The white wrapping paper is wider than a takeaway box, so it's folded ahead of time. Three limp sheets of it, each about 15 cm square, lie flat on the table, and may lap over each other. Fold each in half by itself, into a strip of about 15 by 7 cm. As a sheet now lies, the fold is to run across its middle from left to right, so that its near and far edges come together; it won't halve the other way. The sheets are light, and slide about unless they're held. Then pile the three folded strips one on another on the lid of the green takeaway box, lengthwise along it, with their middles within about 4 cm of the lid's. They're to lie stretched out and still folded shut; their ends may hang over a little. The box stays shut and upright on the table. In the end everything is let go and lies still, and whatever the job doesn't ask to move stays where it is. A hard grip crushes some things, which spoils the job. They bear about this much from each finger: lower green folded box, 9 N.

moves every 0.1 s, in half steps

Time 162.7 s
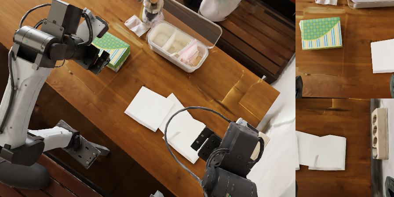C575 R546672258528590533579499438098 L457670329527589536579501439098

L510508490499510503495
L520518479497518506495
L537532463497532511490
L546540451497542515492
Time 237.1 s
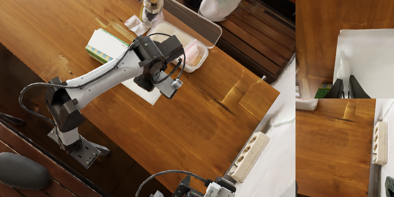C575 R534669235532571563589500454098 L499705318504600506442507419009

L430466547503502498492
L445468533
L447468532502504496492
L444470534502506496492
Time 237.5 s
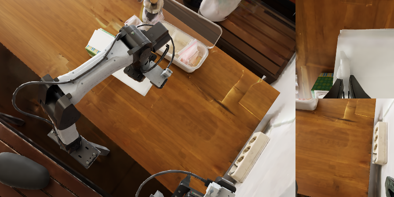C575 R534669235532571563589500454098 L492704325504600507444508417009

L431470544503504498492
L444470532
L448470530502506496492
L444472532502506496492
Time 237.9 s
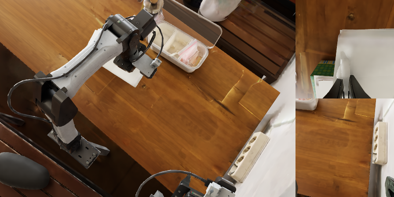C575 R534669235532571563589500454098 L483704333503600507446508416009

L435472544502504496492
L449472531
L455474530502506496492
L455476535502506496492
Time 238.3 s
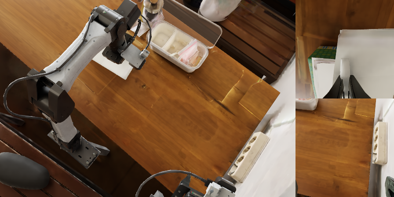C575 R534669235532571563589500454098 L474704341502600507448508415009

L450476545502506496492
L456480539
L467484530501506497492
L473486522501506497492
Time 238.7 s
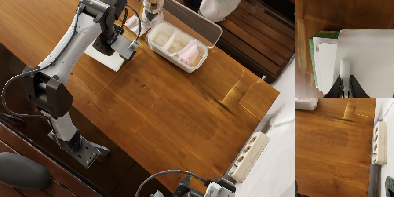C575 R534669235532571563589500454098 L465703348502600509449509414009

L478484522501506497492
L477484520
L480484518
L485484511
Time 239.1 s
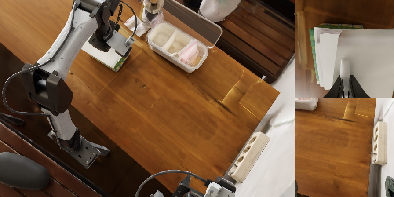C575 R534669235532571563589500454098 L462703352502600509449509414009

L489482509500504496492
L489482509
L489484509
L488484507
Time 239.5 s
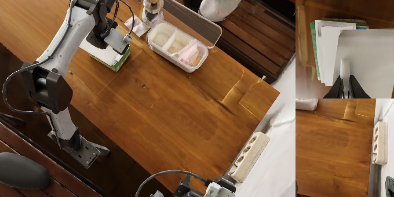C575 R534669235532571563589500454098 L460703354502600510449509414009

L494484501
L499482498
L502482496
L502482496
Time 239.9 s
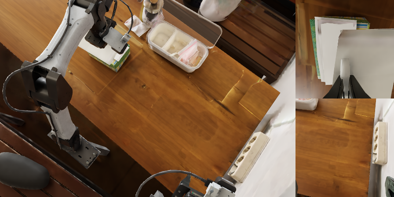C575 R534669235532571563589500454098 L459704355502600509449509414009

L501482495
L501482495
L501486495
L501490495
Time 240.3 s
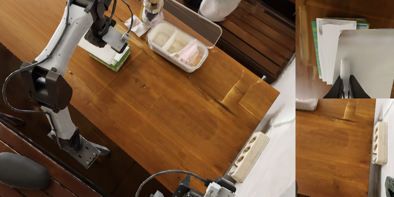C575 R534669235532571563589500454098 L459702355503600509448509415009

L500494496
L499494498
L500494500
L500494500
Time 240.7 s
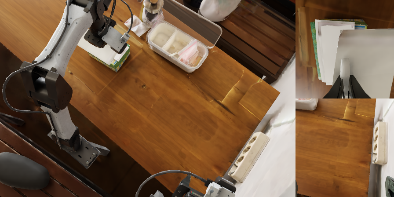C575 R534669235532571563589500454098 L459702355504600508448509415009

L501496502
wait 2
L508520518504498500492
L518540536506498499492
L517540534
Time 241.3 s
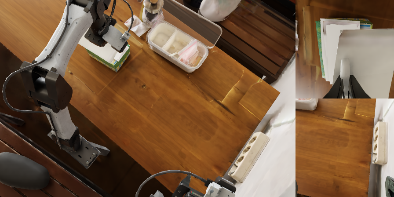C575 R534669235532571563589500454098 L459702356505599510448511415009

L517558534
L517566530
L517568530
L515562526
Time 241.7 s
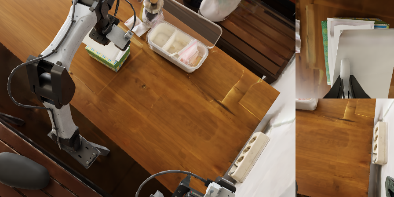C575 R534669235532571563589500454098 L462709361505599512448513416009

L514554520
L510548513
L509546508
L508546507
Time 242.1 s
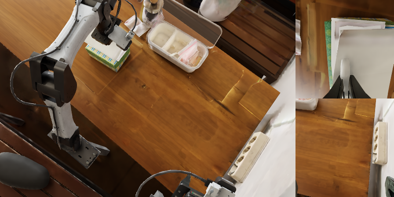C575 R534669235532571563589500454098 L462712363506599512448513416009

L508546507
L509546504
L509544504
L507538501
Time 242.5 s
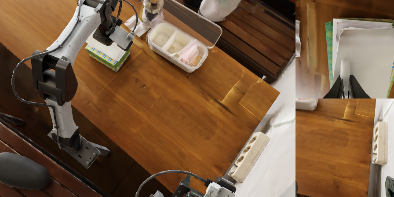C575 R534669235532571563589500454098 L463715364506599513448514416009

L506534499
L505530497495498503524
L505528497495498503524
L505528497495498503518
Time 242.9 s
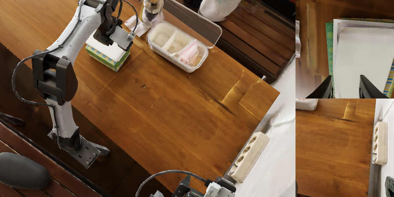C575 R534669235532571563589500454098 L463716365506599512448514416031

L505526497
L503524498
L501514497
L497506499
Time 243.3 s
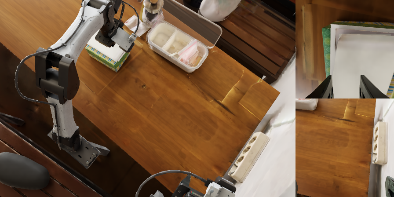C575 R534669235532571563589500454098 L464719364505599510449511415031

hold
hold
hold
hold
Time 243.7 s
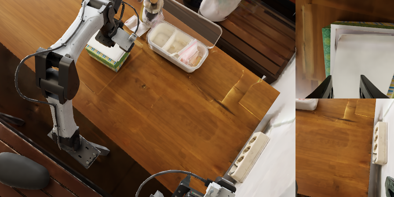C575 R534669235532571563589500454098 L464719364505599510449511415031

L496478498
L495456496
L490424483500500500508
L484400472502500499508
L473394449500500500506
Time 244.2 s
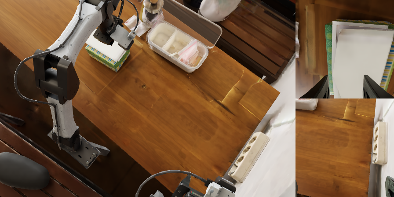C575 R534669235532571563589500454098 L464714364504599510449511415039

L462388430
L460398426
L463414431
L471450450
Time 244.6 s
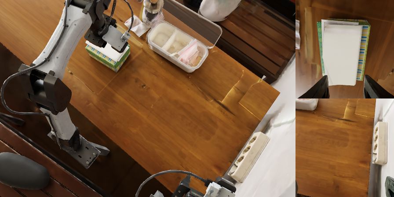C575 R534669235532571563589500454098 L459699354505599512449513415041

L479476468
L486490483
L490490490
L491490492
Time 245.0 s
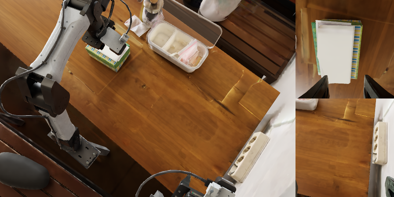C575 R534669235532571563589500454098 L458698352504599510449511415041

L491488492
L492488493
L494488494
L498490497
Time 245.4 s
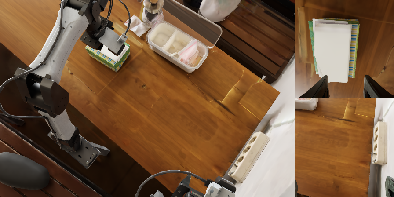C575 R534669235532571563589500454098 L457697351504599510449510415041

L501492497
hold
hold
hold
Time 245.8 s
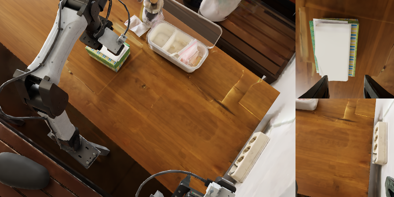C575 R534669235532571563589500454098 L457696351504599510448511415041

hold
hold
hold
hold
